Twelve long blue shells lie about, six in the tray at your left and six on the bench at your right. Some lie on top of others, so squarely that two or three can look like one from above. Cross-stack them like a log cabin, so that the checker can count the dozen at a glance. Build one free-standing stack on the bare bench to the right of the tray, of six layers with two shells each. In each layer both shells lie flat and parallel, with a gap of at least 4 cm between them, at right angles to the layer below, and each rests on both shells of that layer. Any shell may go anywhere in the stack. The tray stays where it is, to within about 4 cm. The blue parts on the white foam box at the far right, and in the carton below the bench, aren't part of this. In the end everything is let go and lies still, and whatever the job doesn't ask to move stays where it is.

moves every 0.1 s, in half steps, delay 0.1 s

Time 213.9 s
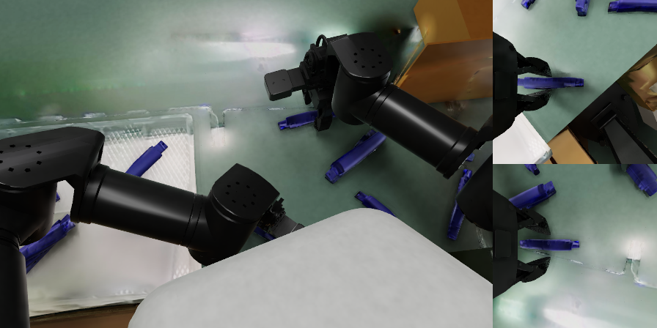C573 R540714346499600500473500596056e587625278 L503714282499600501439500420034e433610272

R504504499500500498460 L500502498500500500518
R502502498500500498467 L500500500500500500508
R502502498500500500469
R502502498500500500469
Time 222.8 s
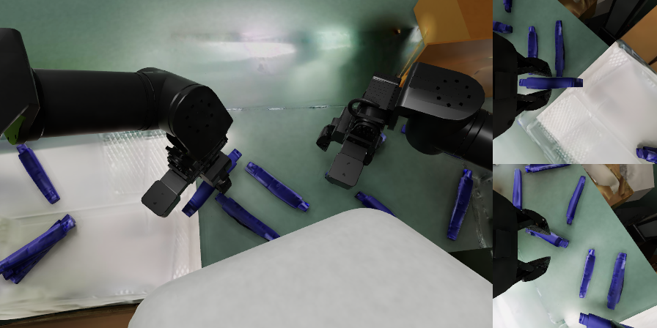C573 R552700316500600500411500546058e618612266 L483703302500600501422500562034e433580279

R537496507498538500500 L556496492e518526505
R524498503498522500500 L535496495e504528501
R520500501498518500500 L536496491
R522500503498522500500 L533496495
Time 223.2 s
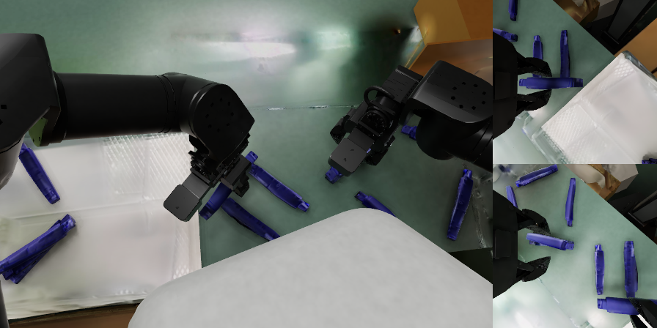C573 R558699318500600500423500564058e621612263 L492702300501600501421500562034e437583279

R524500503498522500500 L535498495
R514500500500516500500 L525498497e504522499
R512504498500514500500 L518500499500498500490e500528498
R508506497498514500500 L519504497
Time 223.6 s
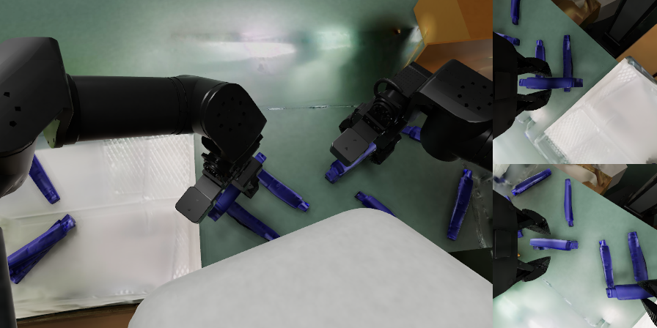C573 R562698320500600500433500574058e622612262 L496702300500600502421499562034e439586280

R508506497498512500500 L519504497
R506506499498510500500 L517502496
R507508497500510500500 L514502498e498522498
R506508499500510500500 L514502500e497528495
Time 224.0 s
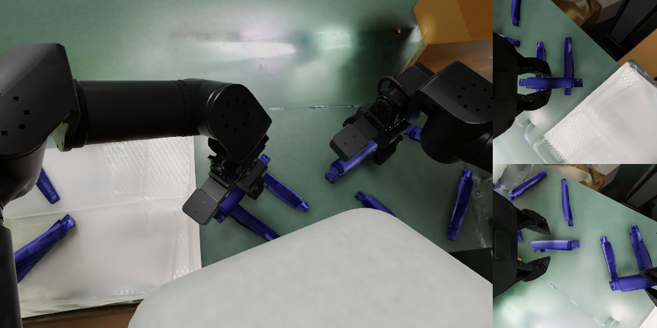C573 R563699320500600500439500580058e622613261 L499703299500600501421499561034e440589280

R507508497498510500500 L514504498
R504504499498506500500 L512500500
R501504496 L506498499
R501502494 L504496501
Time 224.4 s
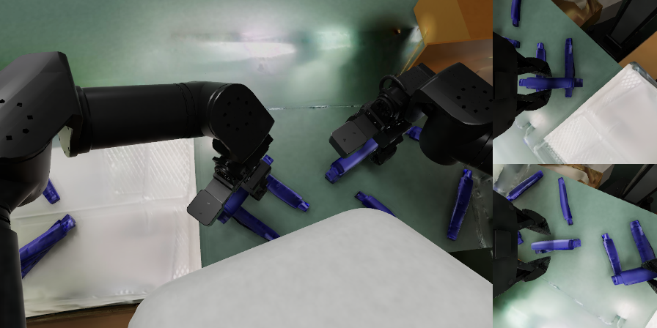C573 R564700321500600500444500583058e622613261 L500704299500600501421500561034e440592279

R501502494 L504498501
R501502496 L504498501
L504498501
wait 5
R500522498 L500514500
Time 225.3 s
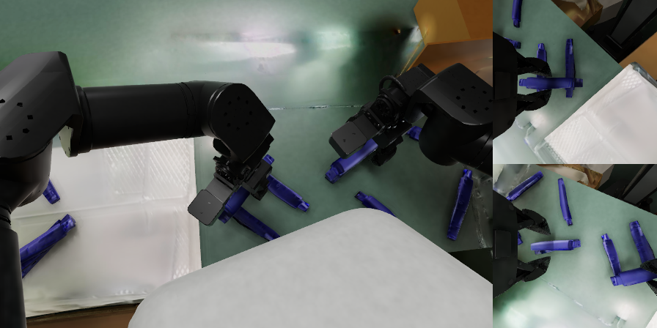C573 R564700320500600499444501583058e622614261 L501704299501600501421500561034e440592279

R502544498500498500500 L500528500
R503552496 L498532498
R503546496500496500500 L498530498
R500530498 L498522500e497530493
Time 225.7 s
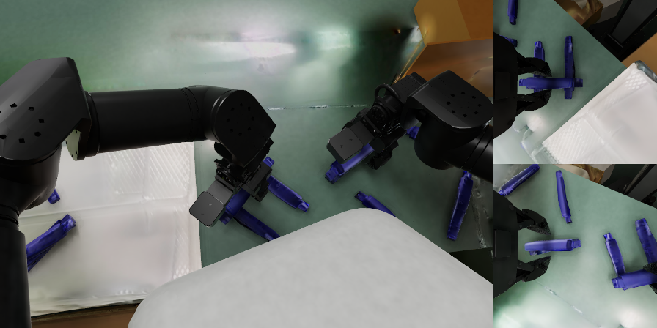C573 R564707320500600499443500582058e621616261 L501708299501600501421500561034e441595279

R502520498 L498516500e493530493
R500510500500500500460 L500506498500498500520
R500504500500500500460 L500502500500498500520
R500502500500500500460 L500500500500498500518
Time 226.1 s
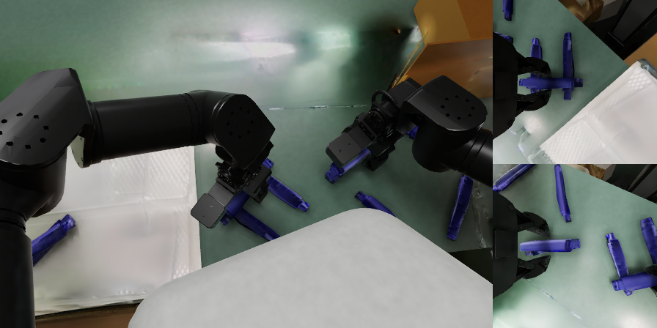C573 R564711320500600499442501581043e620617261 L501711299500600501421499561040e441599278

R500502500500500500467 L500500500500498500508
R500500500500500500467
R500500500500500500467
hold
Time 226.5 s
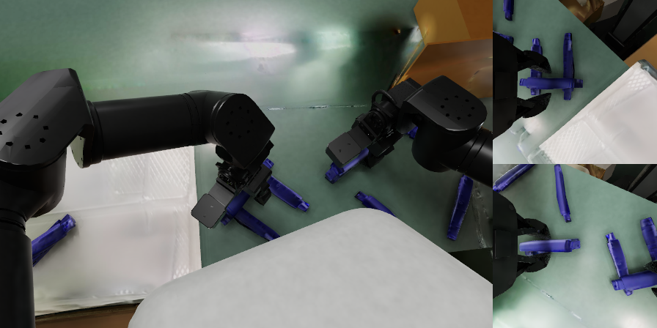C573 R564711320500600499442501581034e620617261 L501711299500600501420500560052e440598278

hold
R500482500 L498482498
R500464500 L498464498
R490460497502498500490 L474458496500504498500
R481468491502496500490 L451462491500506498500
R474478482502494500490 L431476486500506500506
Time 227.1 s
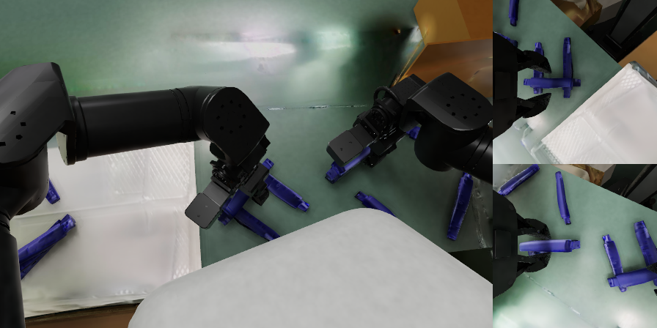C573 R563706318500600499441501581034e621615260 L498705297501600501421500561052e436595278

R474484482502494498490 L430484482500506500506
R473490478500494500490 L426490479500506502505
R469494475500494500490 L424492479
R471496476500494500490 L426492479500504500500
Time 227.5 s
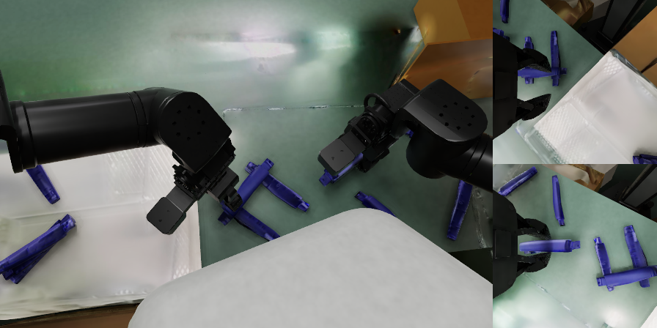C573 R558703315500600500439500579034e621616261 L484702294501600501423500564058e423592274

R467496473498494500490 L426494479500506500500
R469496473500494500490 L426494479500506500500
R469496475500494500490 L426492477500506500500
R471498474500494500490 L424492477
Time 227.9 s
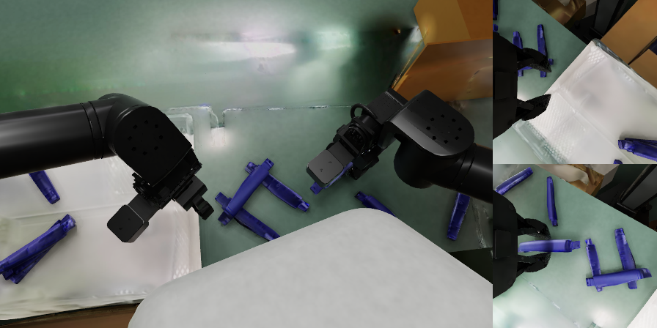C573 R552703310500600500436500577034e619617261 L470701290501600501426500567058e411589267

R469498473500494500490 L426492477500504502500
R470498471498494500490 L426492479500506502500
R469498473498494502490 L426492479500506500500
R469498475500494502490 L426492477500504500500
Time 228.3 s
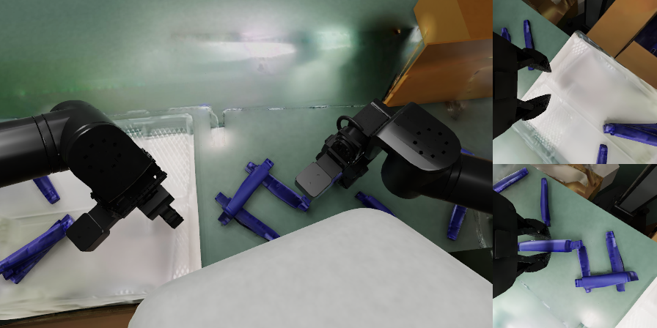C573 R546703305500600499433501574034e617620261 L455699286501600501429500570058e401587259

R469498475500494500490 L426494477500504502500
R469496473 L426494477500506502500
R469496473500494500490 L426492477498506500500
R469496473500494500490 L426492477
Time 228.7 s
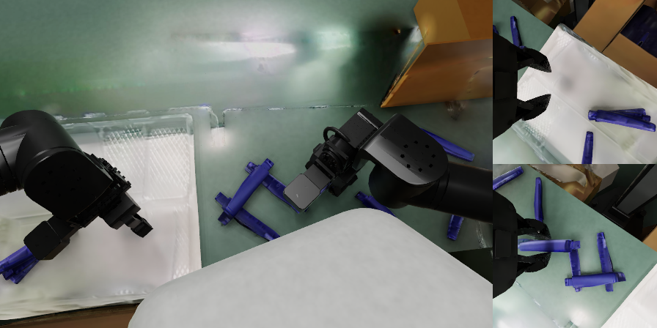C573 R541702301500600499430501572034e615622262 L441698282501600501432500573058e392585249

R469498473500494500490 L426492479500504500500
R469498473500494500490 L426492477
R469498473500494500490 L429492476500504502500
R469498473500494502490 L429492476500504502500
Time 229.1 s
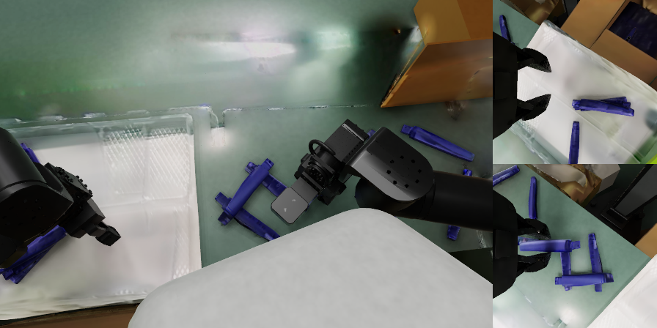C573 R535702296500600500428500569034e612624263 L426697278501600501434500575058e385583237

R471496474498494502490 L429494476500506500500
R471496474498494500490e484500516 L427494475
R469496475500494500490e481498520 L431494474498504500500
R469494477502494500490 L433494476
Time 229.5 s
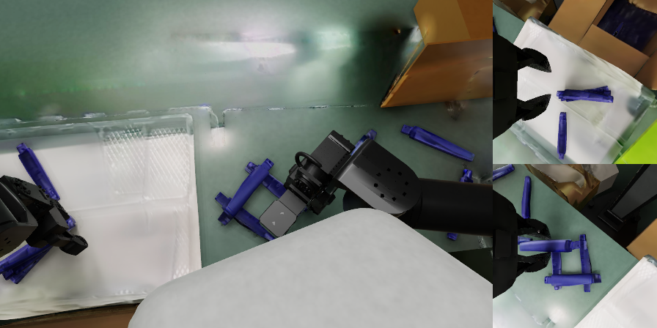C573 R529702291500600499425501566034e609626264 L412695274501600501438500578058e380583223

R471496480502494500490 L433494476500504500500
R482496487 L460496484
R483496490 L468498483
R483496490500498500490e487492518 L463496489500504500500
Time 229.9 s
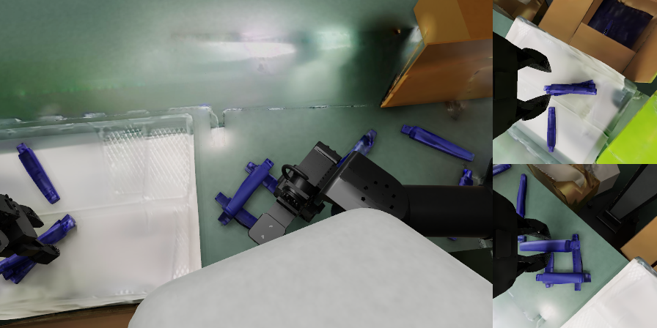C573 R525702287500600499423501564034e605627266 L401694270501600501440500580058e379584211

R482498485e487490520 L460500486
R488496496502496500490 L475500490
R490500497 L477502493
R490502497 L479506493500502500500
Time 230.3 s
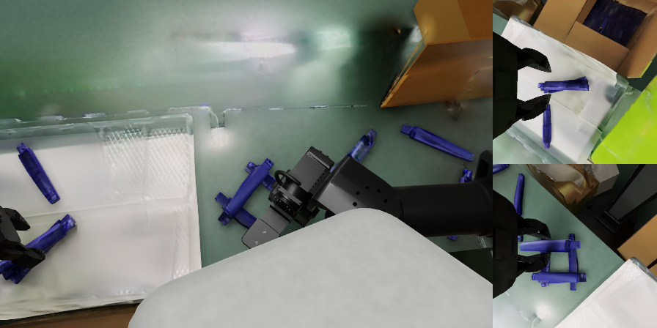C573 R522702285500600499422501563034e603626269 L394694269501600501441500581058e379586204

R492502497500498500490 L479508493
R496504497e496488514 L485508492
R498504498e498486516 L487506492
R498500502 L489504494
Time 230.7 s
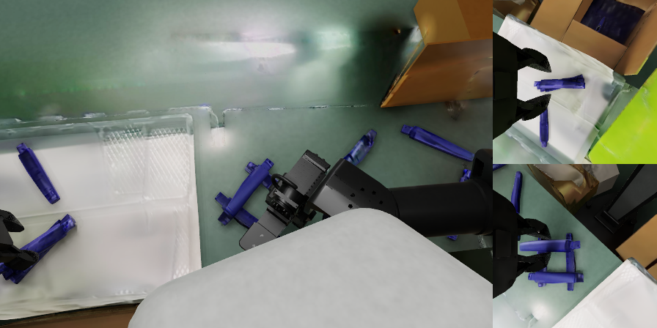C573 R521703284500600499422501562034e602626270 L391695268501600501442500581058e379587202

R494498499502498500490 L487504494
R494500499 L486504496500502500500
R494500501 L488504496
R496498501e499490510 L492502497
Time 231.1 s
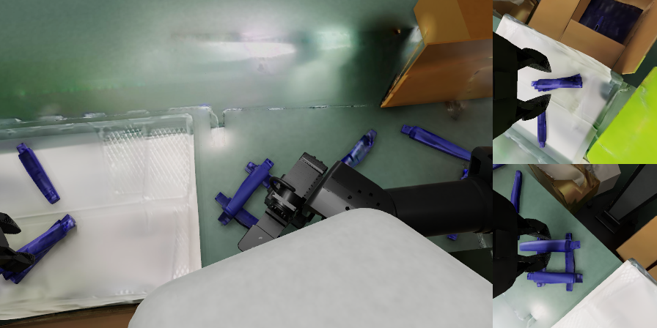C573 R520704283500600499421501561034e601625271 L389695267501600501442500582058e379587200

Re501490508 L496502499
R499496504
R500496502
R500496502
